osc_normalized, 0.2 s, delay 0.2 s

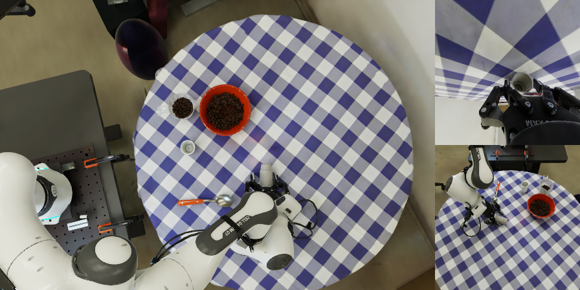R 652 -108 12, 14 61 -78, -96 26 3, 64. Camera 512 -52 1332, 1 6 -100, 97 -25 0

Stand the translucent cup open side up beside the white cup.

[0.002, -0.002, 0.007, -0.007, 0.000, 0.005, -0.46]
